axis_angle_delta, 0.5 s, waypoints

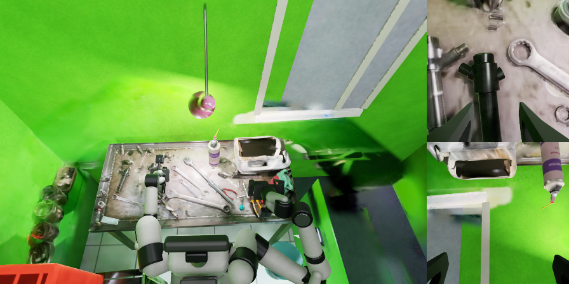R 276 -255 417, 80 0 -60, 2 100 3, 89. L 494 222 74, 57 -8 -82, -8 -100 3, 39. Camera -150 -43 1337, 56 -1 -83, -2 -100 0

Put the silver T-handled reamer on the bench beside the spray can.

left position: -4.6 5.3 9.4; rotation: -0.14 -0.44 -0.89 34.2; gripper: 4.0
